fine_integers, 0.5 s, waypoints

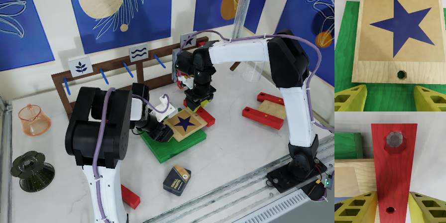R 358 -129 55, 4 -3 -100, 20 -98 3, 33. L 317 33 39, 13 -61 -78, -98 -22 1, 51. Camera -200 257 693, 65 -29 -70, -41 -91 0
35808,-12882,5497,30972,3103,506,3254,31723,3289,3909,20483,-16408,7106,5125

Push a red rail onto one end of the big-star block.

34456,-8789,6172,32655,2628,-17,0,30652,141,5398,18783,-16790,7668,5022
